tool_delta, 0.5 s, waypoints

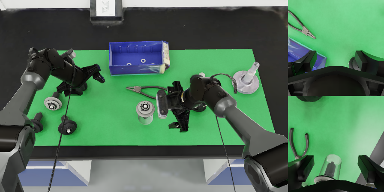R 81 764 372, -34 93 13, 10 18 -98, 81. L -199 746 469, 37 91 20, -87 41 -28, 81. Camera 849, -1 87 50, 100 1 0

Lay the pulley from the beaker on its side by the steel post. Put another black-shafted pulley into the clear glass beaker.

R458487485500474528501 L454543483483486535501
